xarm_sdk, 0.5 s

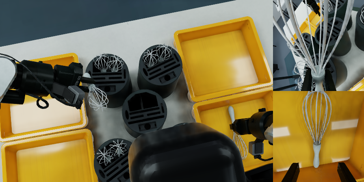R 167 -364 83, 12 9 -99, 12 99 10, 63. L 371 130 323, -14 -79 -60, -68 52 -52, 14. Camera 146 41 1097, 23 -5 -97, -21 -98 0
right.set_servo_cartesian([167.4, -363.9, 82.6, 174.0, 6.1, 172.7])
right.set_gripper_position(842)
left.set_servo_cartesian([370.6, 129.6, 322.5, -139.0, -37.4, -155.3])
left.set_gripper_position(191)

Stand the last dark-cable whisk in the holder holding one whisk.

right.set_gripper_position(850)
left.set_servo_cartesian([311.2, 21.7, 336.0, -171.3, -85.4, -109.2])
left.set_gripper_position(0)
